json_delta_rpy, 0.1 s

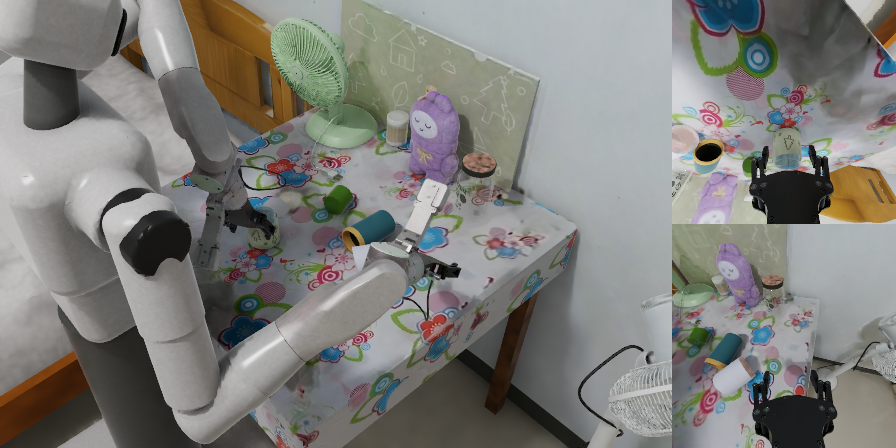R 464 -328 145, 78 23 -58, 28 -96 0, 70. L 306 19 79, 33 17 -93, -51 86 -2, 69. Camera -226 -830 1000, 49 55 -68, 74 -67 0

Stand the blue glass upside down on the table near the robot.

{"left": {"position": {"x": 0.4, "y": 0.1, "z": -2.5}, "rotation": {"roll": 0.6, "pitch": -0.5, "yaw": -0.5}}}
